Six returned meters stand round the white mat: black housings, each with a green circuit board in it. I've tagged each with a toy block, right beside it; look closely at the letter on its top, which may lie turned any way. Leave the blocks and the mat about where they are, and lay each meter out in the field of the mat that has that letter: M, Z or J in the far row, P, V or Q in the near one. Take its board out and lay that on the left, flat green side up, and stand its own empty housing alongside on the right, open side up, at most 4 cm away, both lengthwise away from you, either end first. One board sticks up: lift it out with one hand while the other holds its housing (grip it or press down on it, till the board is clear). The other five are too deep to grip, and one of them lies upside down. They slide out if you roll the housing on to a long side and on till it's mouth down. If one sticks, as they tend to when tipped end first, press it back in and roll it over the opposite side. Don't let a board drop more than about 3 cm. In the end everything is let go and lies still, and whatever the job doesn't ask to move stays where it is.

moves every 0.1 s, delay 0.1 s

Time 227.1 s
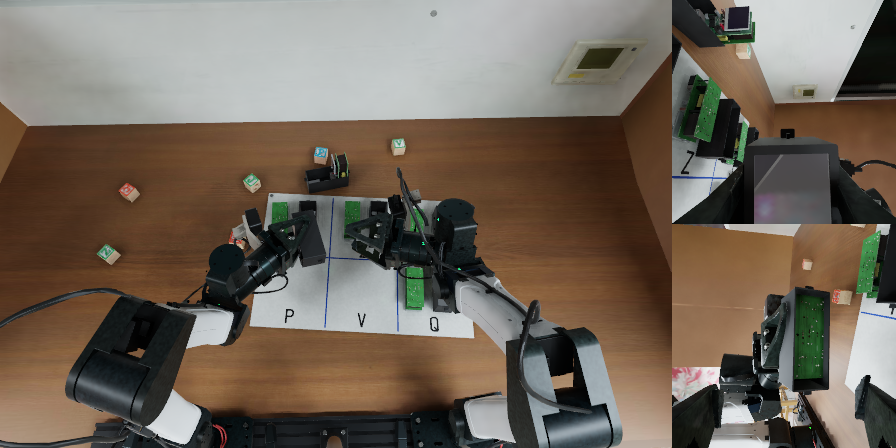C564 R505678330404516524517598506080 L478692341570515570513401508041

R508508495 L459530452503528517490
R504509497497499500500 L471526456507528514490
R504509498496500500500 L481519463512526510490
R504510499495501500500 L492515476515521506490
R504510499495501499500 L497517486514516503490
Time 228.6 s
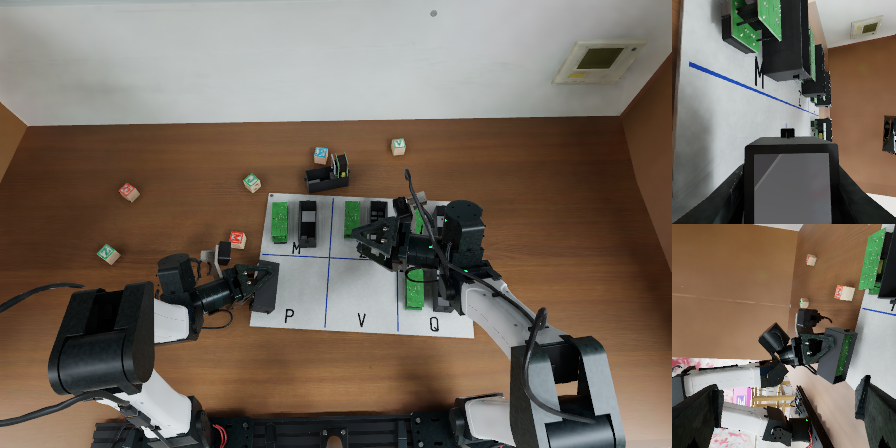C564 R506678328403515522517598509080 L462715326582532547537407499041

R504508502495502500500 L500494497501502496490
R504506503496502500500 L500494497500502496490
R504507503496502500500 L500494497500502497490
R504509502495502500500 L499494497501502497490
R504509502494502499500 L499493498501502497490
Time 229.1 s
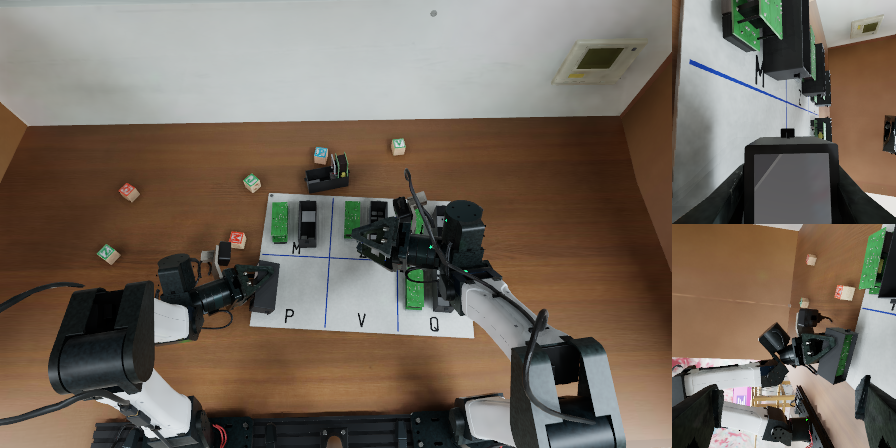C564 R506678328403514522517598510080 L462715326583532546537407500041

R504509502494501499500 L499493498502501497490
R504509502494502500500 L499492499502501497490
R504507503496502500500 L499492498502501496490
R504507502496502500500 L499493498501501496490
R504509502494501500500 L499494497501501496490
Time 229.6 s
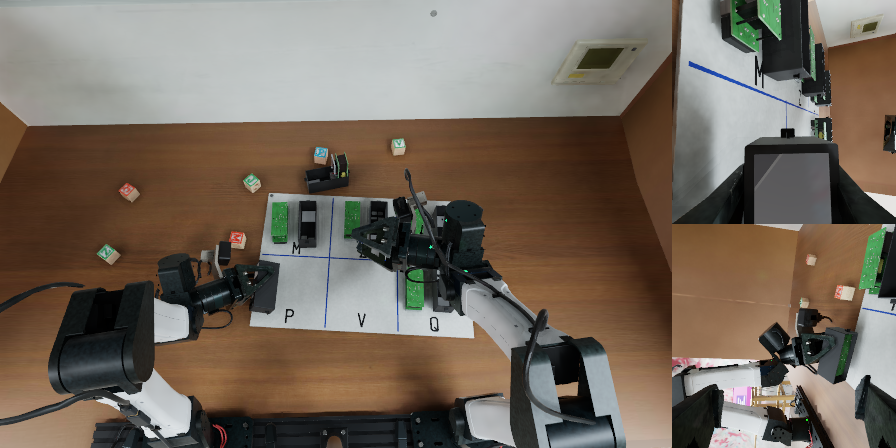C564 R506678328403515522517598510080 L462714326582532547537407498041

R504509502494502500500 L500495496500501496490
R504509502494502500500 L500495496499501496490
R504509502494502499500 L500496496499501496490
R504509502494502499500 L500496496499501496490
R504508502495502500500 L501495495499502499490
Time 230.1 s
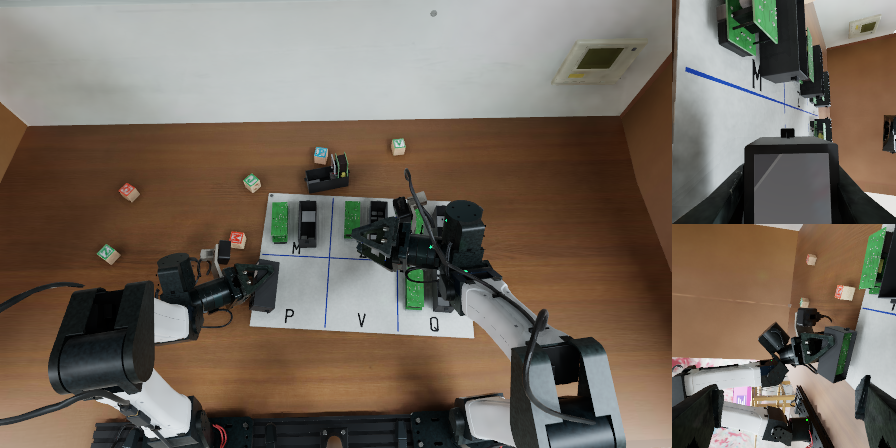C564 R506678328403515521517598509080 L462715326582532547537407499041

R504507502496502500500 L503495495499502502490
R504508502495502500500 L508492497503501513490
R504509502494502499500 L511488503508501523490
R504509502494502499500 L515489505510502534490
R504509502495502500500 L512494508511500541490
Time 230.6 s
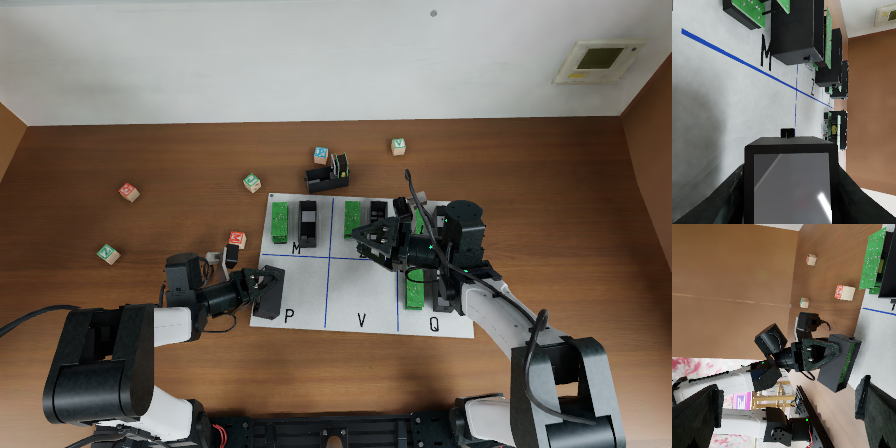C564 R506678328403515522517598509080 L468715322574553541558418501041

R504508503496502500500 L509496510511498545490
R504508502495502500500 L506496512510496547490
R504509502494502499500 L502494513509495547490
R504510502494502499500 L499489515510493546490
R504509502494502499500 L493483514510492537490
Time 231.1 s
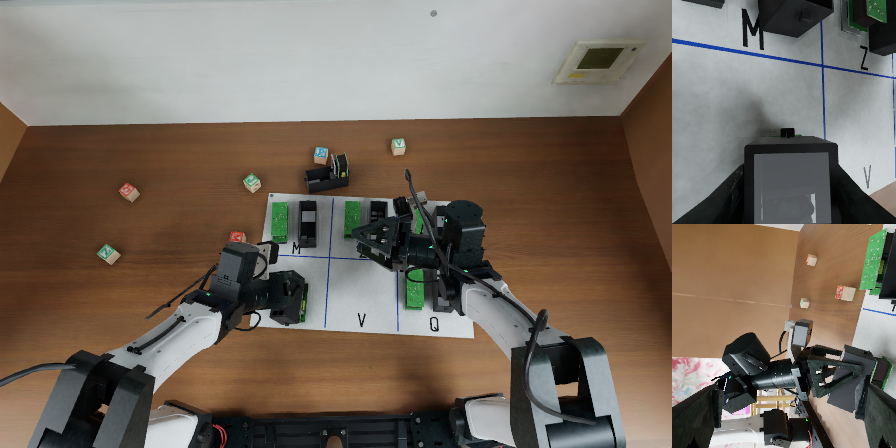C564 R506678328403515522517598509080 L475716320540582540591459492041

R504508502495502500500 L488478513510492527490
R504508502495502500500 L480478511507492506490
R504508502495502500500 L479477507505494489490
R504509502494502499500 L478480503502496472490
R504509502494502499500 L480490495499500462490
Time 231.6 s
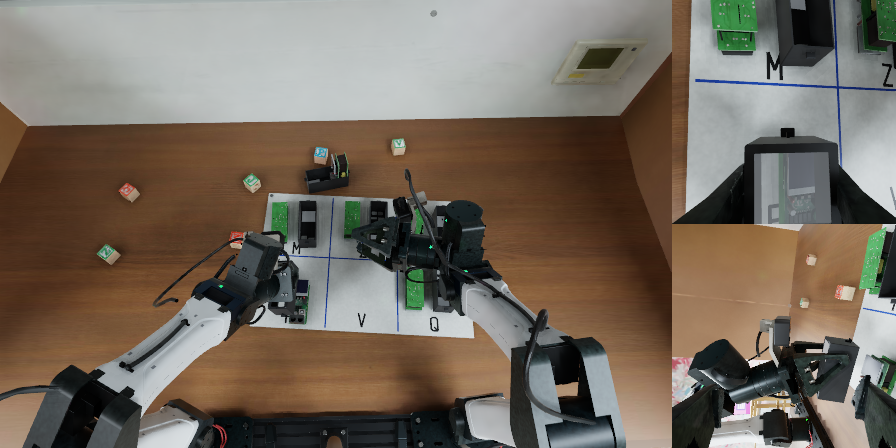C564 R506678328403514522517598510080 L469707326529581551595468497041

R504508502495502500500 L486497488495504456490
R504507503496502500500 L494495485495507452490
R504508502495502500500 L508486493498506452490
R504509502494502499500 L518483497499505454490
R504509502494502499500 L533476504498500457490
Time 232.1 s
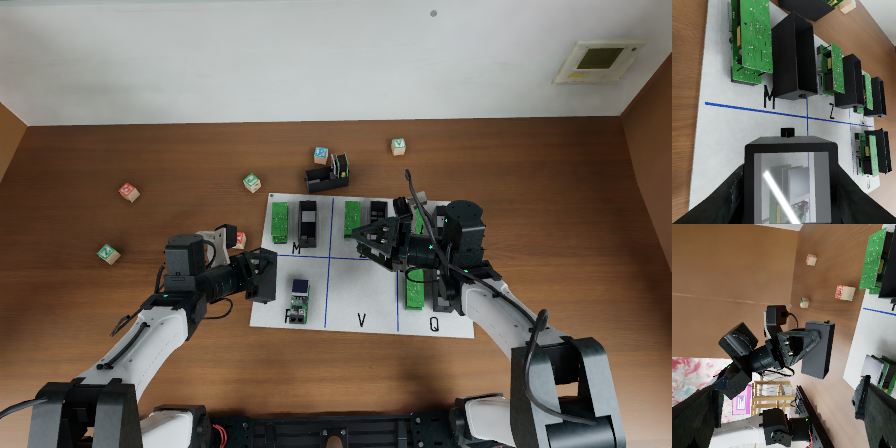C564 R506678328403514522517598510080 L463702331564553556566425494041

R504509502495502500500 L540473511495495460490
R504508502496502500500 L548473516491490460490
R504508502495502500500 L551477520487488459490
R504510502494502499500 L544484524483485461490
R504510502494502499500 L536485530482483464490
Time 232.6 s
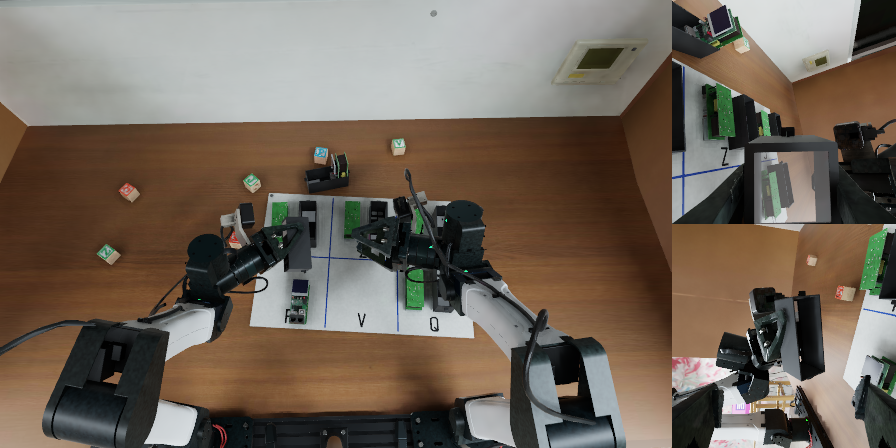C564 R506678328403514522517598510080 L486686340577509563521403489041

R504509502494502499500 L523484530487484472490
R504509502494502499500 L512483526492485479490
R500508503495502501514 L500491517494489487490
R496508504495501502514 L497495510496493492490
R484511505491501505507 L496496506498496495490
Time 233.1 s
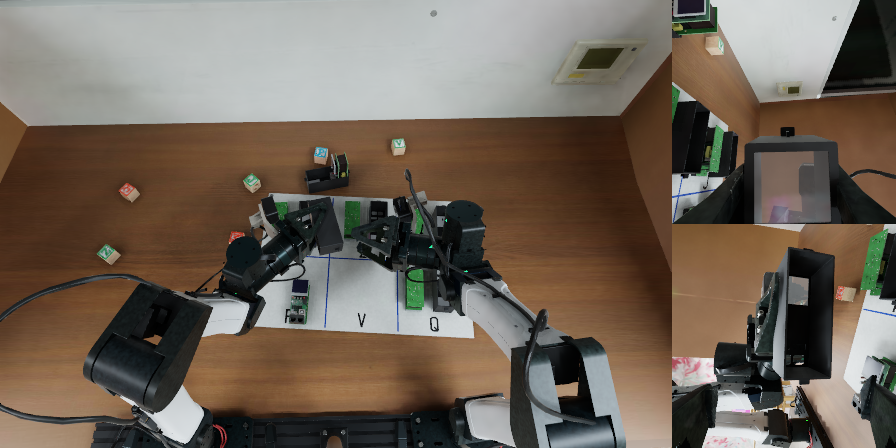C564 R505676329403512523516598514093 L491682347569501572503400499041

R474518505486501508500 L498496503499498496490
R465524505480501510500 L499496502499499497490
R464528508475502510500 L500496502500499497490
R472527509475504507500 L500496501
R475527504476501505500 L504495498500502497490
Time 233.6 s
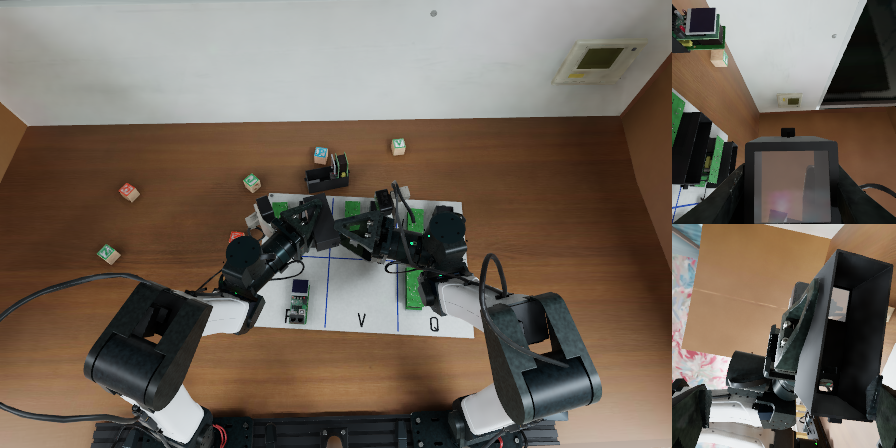C564 R495675333403498524502599517093 L488684349565503576503400500041

R480524497480498502500 L508491495501504496490
R483523493482495500500 L512490492501506496490
R484522490485494499500 L514490491501507496490
R484522489487493499500 L515490490501508496490
R484522488487492499500 L515490490501508496490
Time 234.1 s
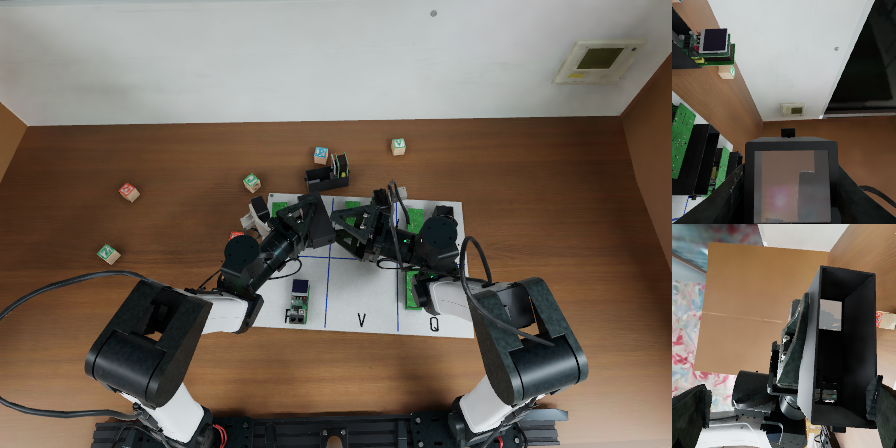C564 R494676335404496529499599510093 L487684351562503578504400501041

R484522488488492499500 L515490490501508496490
R484522487488492498500 L515489490501508496490
R484522487488492498500 L515490490501508495490
R484522487488492498500 L515489490501508495490
R484522487488492498500 L515490490501508495490
R484522487488492498500 L515490490501508495490
R484522487488492498500 L515490490501508495490
R484522487488492498500 L515490490501508495490
R500500500500500500500 L500500500500500500490
hold
R499502499
R498502499
R498502499
R498502499 L500500500
R498502499
R498502499
R498502499
R499502499
R499502499
R499502499
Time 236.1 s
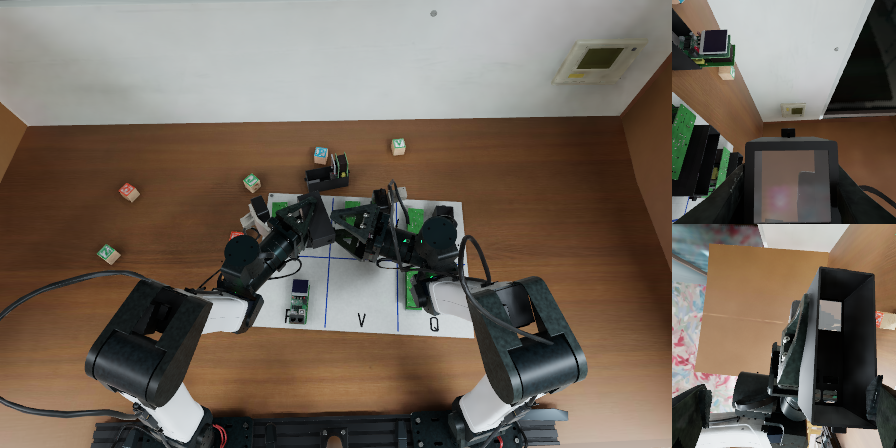C564 R494676335405495529498599510093 L487684351562503578504400500041

R499502499
R499502499
R499502499
R499502499
R499502499
R499502499
R499501499
R499502499
hold
R499501500
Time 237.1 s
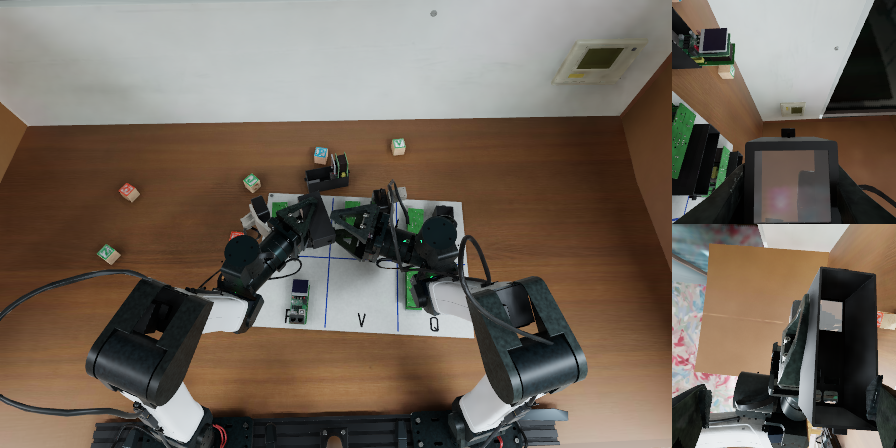C564 R494676335405495529498599510093 L487684351562503578504400500041

R500500500
R500500500500500500500
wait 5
R503500499
R505500498
R511502497
R517505495499498500500
R518511494496495501500
R518517496493493501500 L498500502
R513525499490492500500 L498500502
R509531501487491500500 L498500502
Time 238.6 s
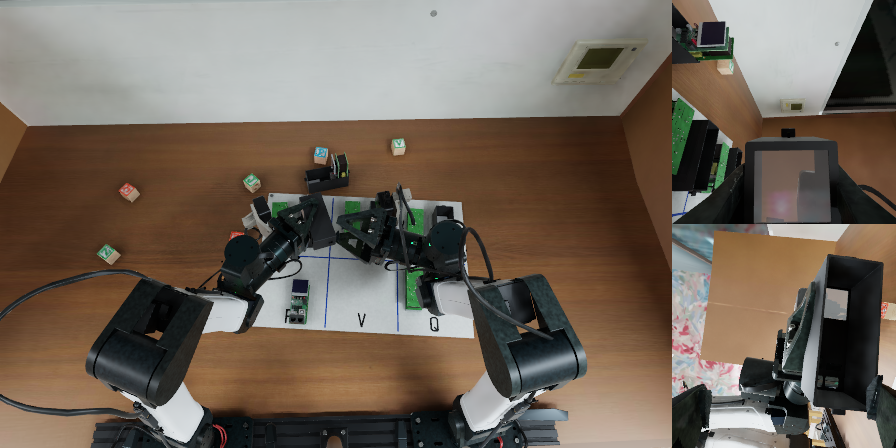C564 R498677332403494522496600509093 L488684350564503577504400501041

R507523503490493500500 L498500502
R507516506492496500500 L498499501
R507505509496499501500
R507502511
R505502513499503500500
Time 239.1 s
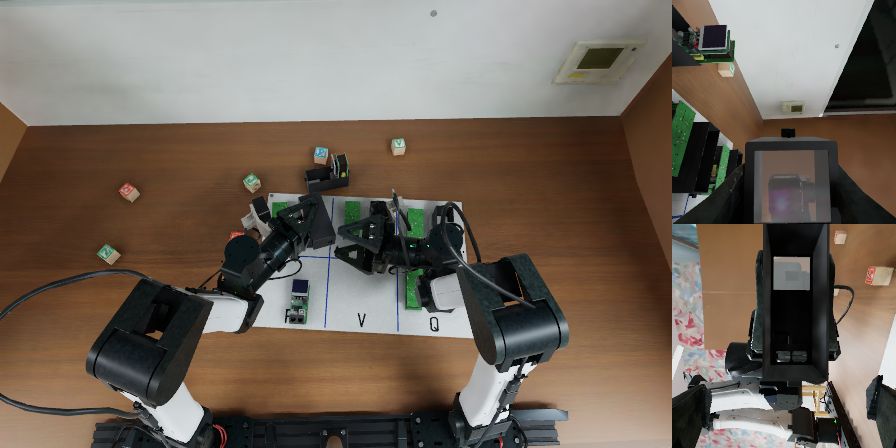C564 R497683330401495512495600499093 L487684350563503578504400501041

R502502514499504500500
R493501516500505500500
R485500516500505500500
R478500517501505500500
R476500519502506500500
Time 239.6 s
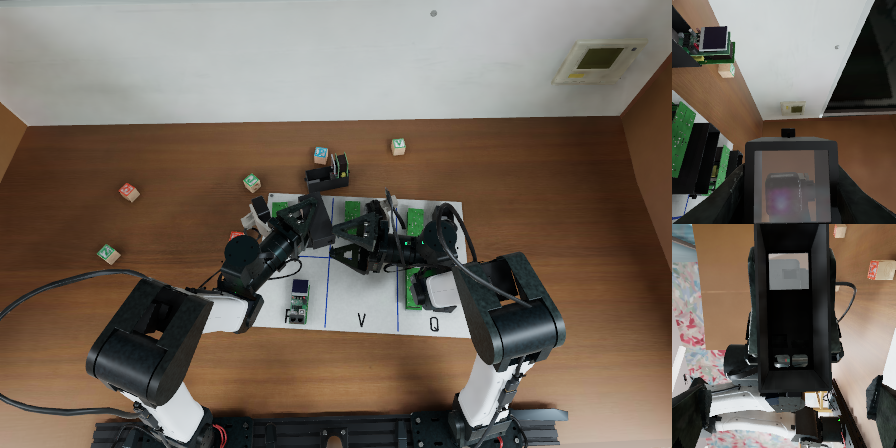C564 R492683330401496509495600496093 L487684350563503578504400501041

R483501520503507500500
R490502520502508500500
R497503519502508500500
R500503517502507500500
R502504516501506500500
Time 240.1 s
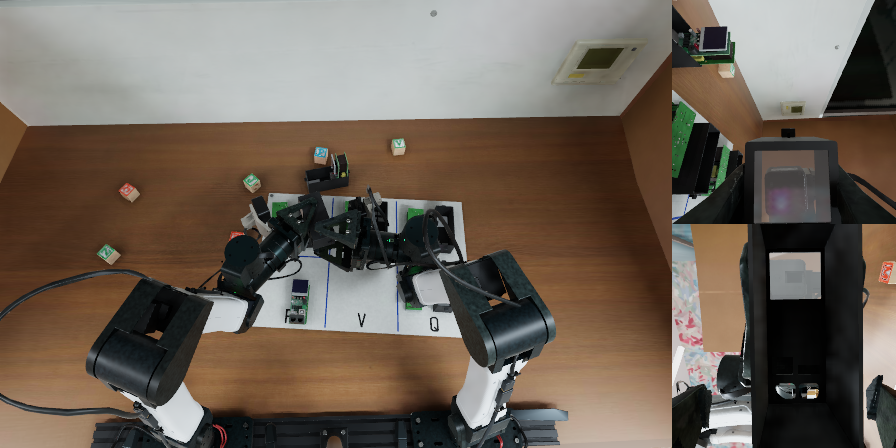C564 R487682331401495511495600497093 L487684350563503578504400501041

R502503515501506500500
R502503515501505500500
R502503515501505500500
R503503515501505500500
R503503514501505500500
R503503514501505500500
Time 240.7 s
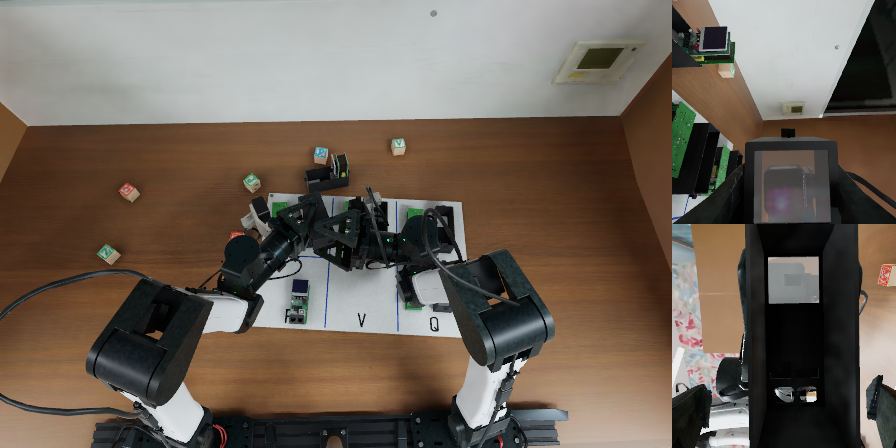C564 R487682332401495511495600497093 L487684350563503578504400501041

R503503514501505500500
R503503514501505500500
R503503514501505500500
R503502512501505500500
R503500509502504500500
R502500505
R501500504
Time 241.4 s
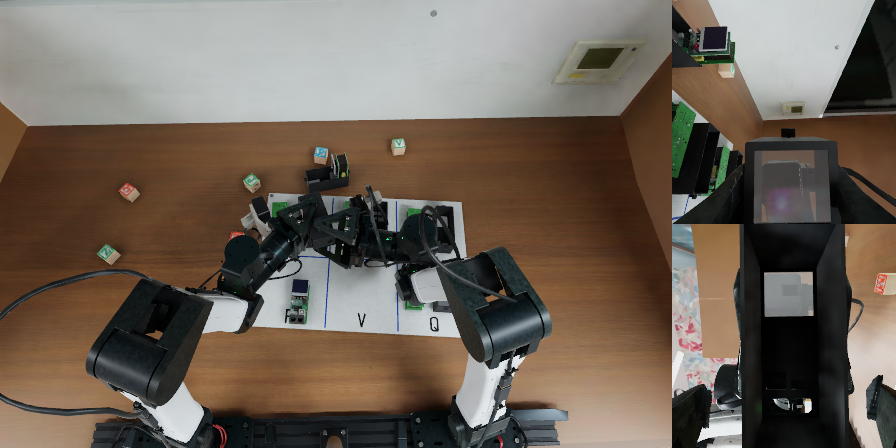C564 R487683334401495514495600498093 L487684350563503578504400501041

R501500504
R502500503
R502500503
R502500503
R502500503
R501500503
R501500503
R501500502
R501501502
R502501502
R501501502
R501501502
R501501502
R502501502500501500460
R501501502500500500460
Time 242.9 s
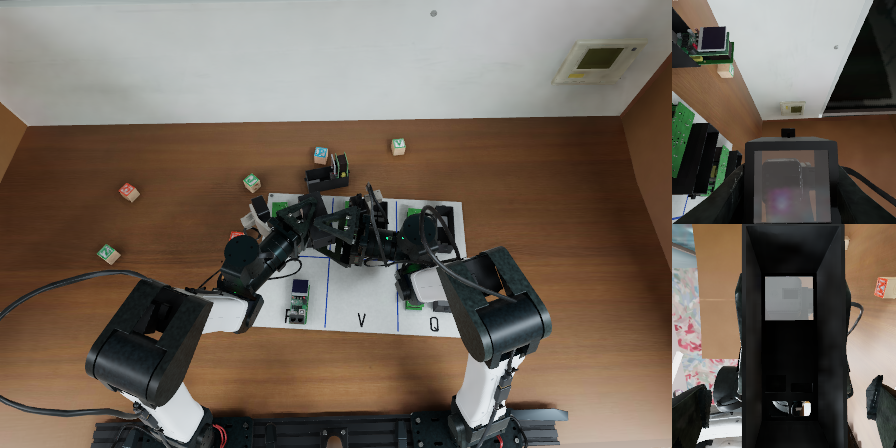C564 R487683334401495514495600498064 L487684350563503578504400500040

R501500502500500500460
R502500501500500500472
R502500501500500500484
R502499501500500500487
R502499501500500500487
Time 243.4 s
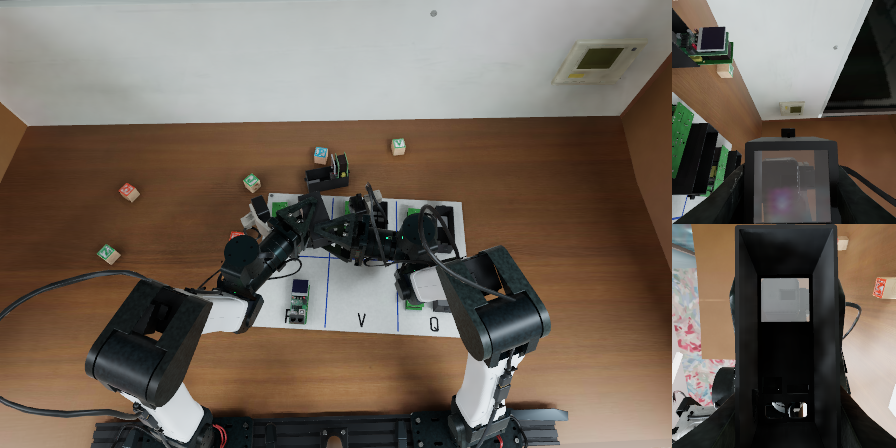C564 R486683334401495514495600498040 L487684350563502578504400500040

R502499501500500500487
R502499501 L500501500500500501540
R502499501 L500502499500500501540
R506499500 L497501495500500501525
R510500499 L493501491
R517501496501501498490 L486503480499500502500
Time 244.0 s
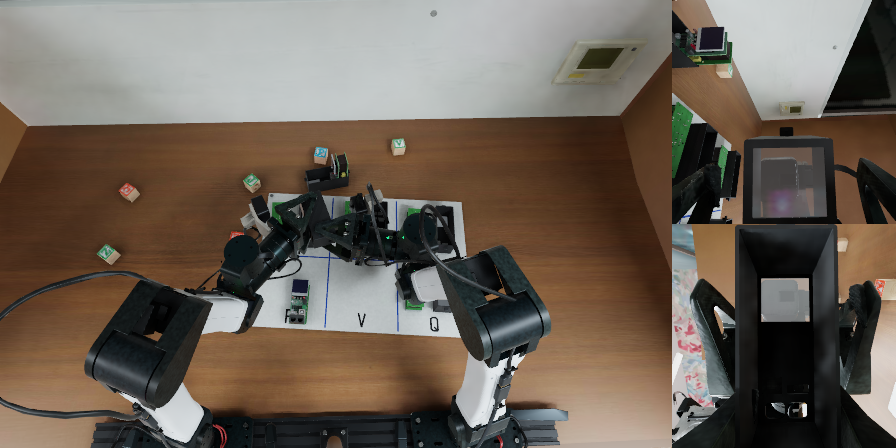C564 R488684336401495516495600498040 L487683350563502578503400500079

R522503492501501495490 L480506471498500504500
R523505486502501490490 L478508466497502511500
R521501482507501486490 L482510464497505517500
R517499479513501482490 L490510466498508525505
R515500480518501479490 L496512469498510532505
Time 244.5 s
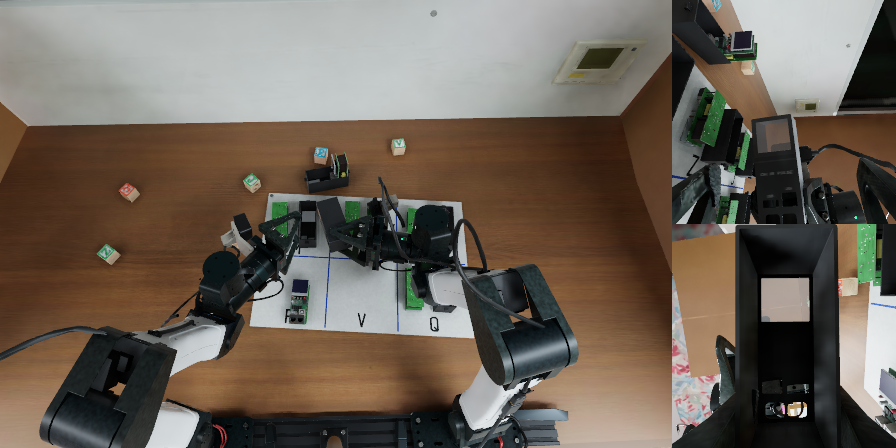C564 R496688333403513519511598486040 L478686337562519577519402509081

R516504482521503473490 L498512471499511537500
R517506487523504468490 L499506476502512539500
R518504491526504463490 L500497482505513540500
R518503494527504459490 L501497484506514541500
R520507493524505456490 L499500484505513543500
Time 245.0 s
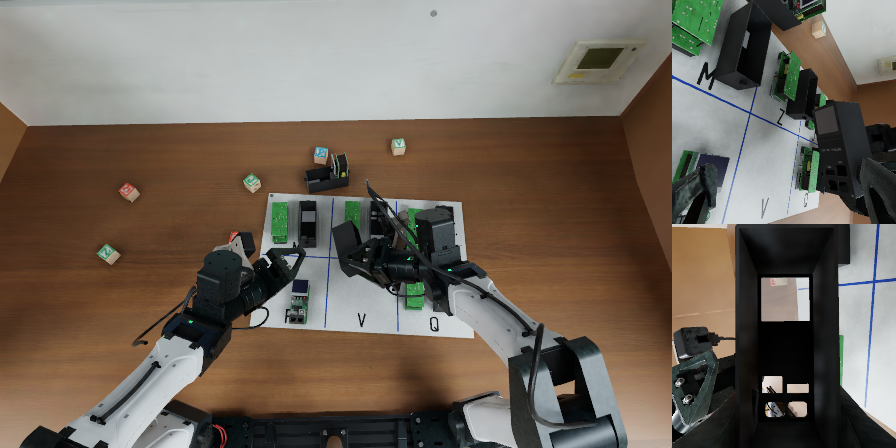C564 R504695321421556525556582493040 L476695321552561560570429513083

R523511493521507454490 L496503484503512544500
R527513495519509453490 L494504485502511544500
R530513495518511452490 L492503487502510544500
R532512497518512453490 L492509492502508541500
R533511497517513454490 L492515497502506538500
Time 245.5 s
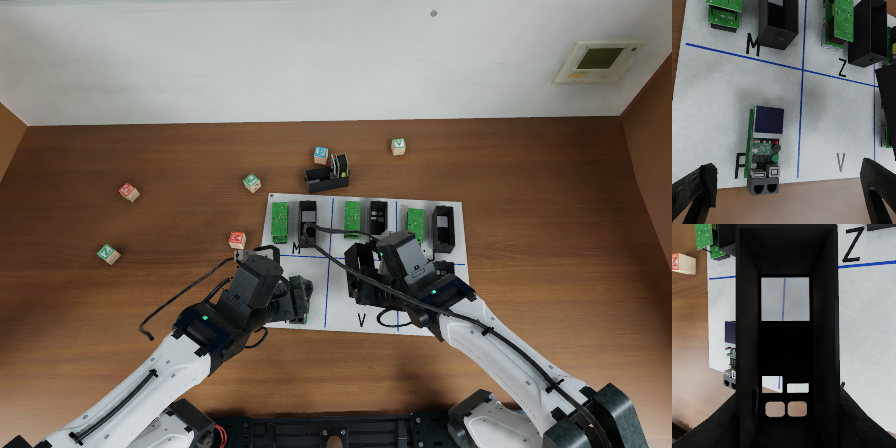C564 R511704311468588536594534501040 L475700310521585549597477498083

R530515501516513462490 L492521506502504529500
R525522504514513469490 L494523513502502521500
R520529505511511480490 L496519515502501513500
R516535502508509488490 L499514514502501507500
R515531499505507493490 L500508509502501504500
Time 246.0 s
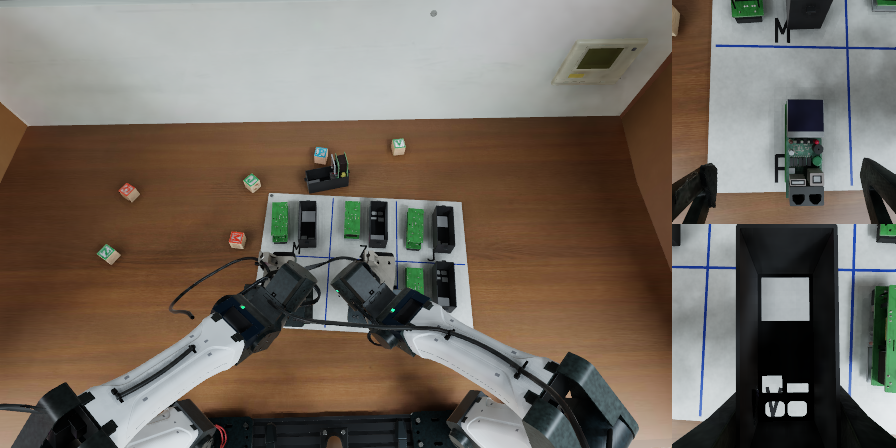C564 R516714313499588548600504495040 L474707313505586550600497495083

R513525495502504494490 L499507505501500504500
R509514496502503496490 L498507502500500504500
R506509496501502497490 L497507502500499503500
R506507495 L498506502
R505506495 L498507501499500503500
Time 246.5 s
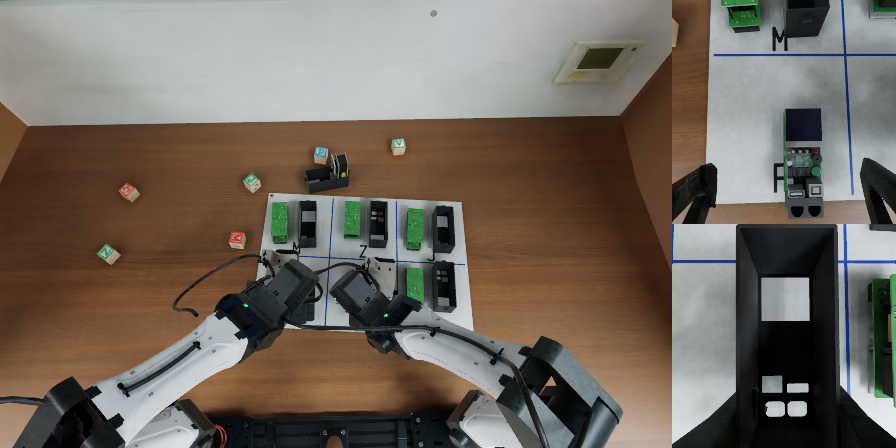C564 R518717313502587549600501493040 L474707314505586551600497495083

R505505495 L497507501499500503500
R505505495 L497507501499500503500
R505505495 L498507501499499503500
R505505495 L498507501
R505505495 L498507501
R504504496 L498507501
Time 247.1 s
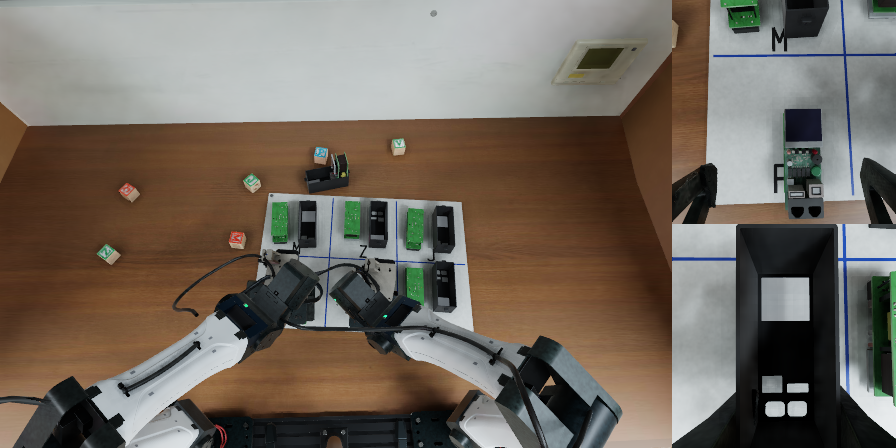C564 R518718312503587549600500493040 L474707314505586551600498494083

R503502498 L497507501
L497507501
L497507501
L498507501
L498507501
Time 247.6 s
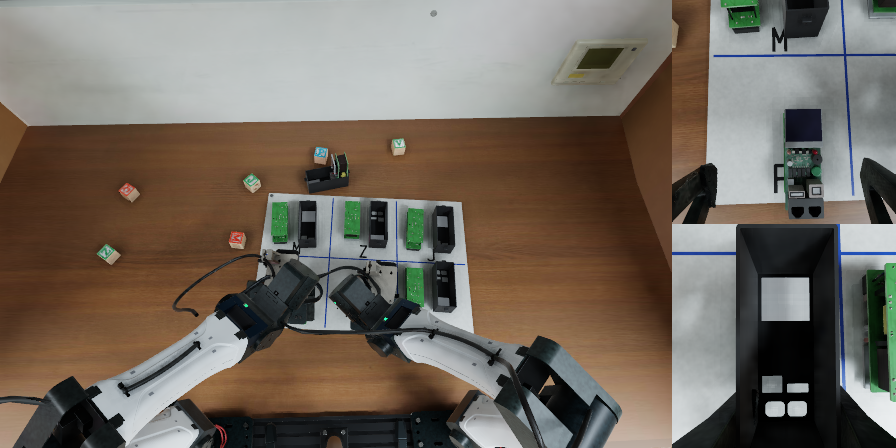C564 R519719311504587549600500492040 L474708314504586551600498494083

L498505501
L498504501
L499504501
L499504501
R499502501499500501490 L502508502500500501500
R499505501 L505513502499501501500
R500511501496500501490 L507526506499502502500
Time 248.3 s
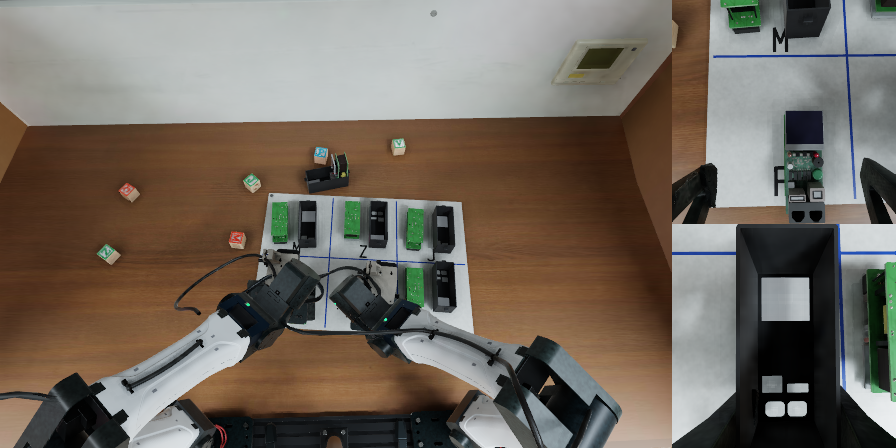C564 R518719312503587550600501492040 L475708315505586552600498494083

R502518500494500501490 L509537507498503503500
R502519498494499500490 L505544507496503504500
R503516498494499500490 L501544507495503504500
R502511498496499500490 L499534505496502503500
R502507499497499500490 L496526501496501503500
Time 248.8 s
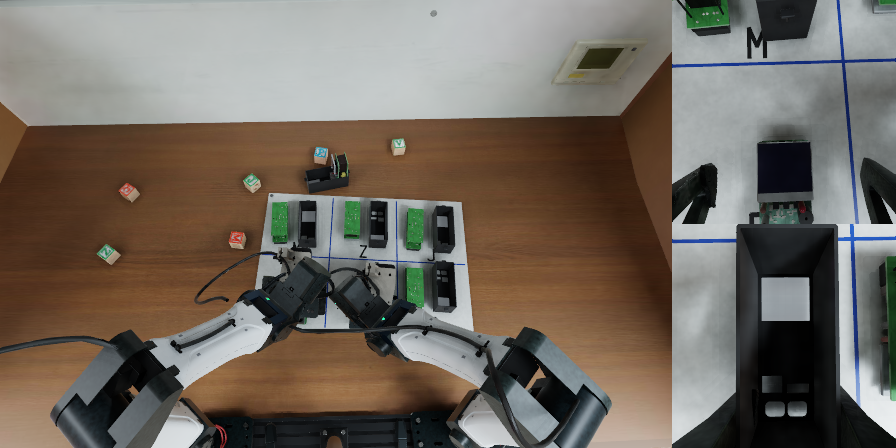C564 R518723312502588548600502491040 L479721321505585552600499492083

R503505499497499499530 L496518498496501502500
R503504499497499499530 L496513497497501502500
R500496499498499500519 L496511496497501501460
R499489498 L496510496497501501460
R496471495500499502500 L496510495497500501460
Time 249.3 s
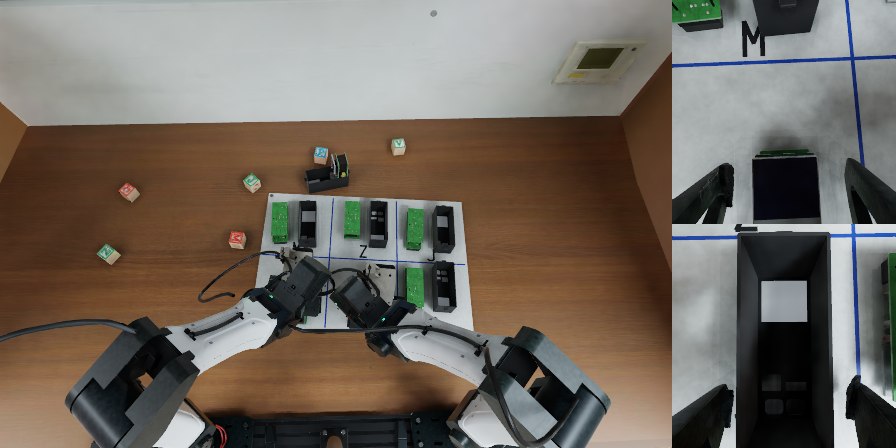C564 R519723310504589546600500491069 L479722321505585552600499491045

R491452496503500505500 L496510495497500501476
R486440496505500507500 L497510495497500501487
R487438495504501506500 L497510495497500501487
R491451495503501505500 L497510495497500501487
R492461498503502505500 L497510495497500501490
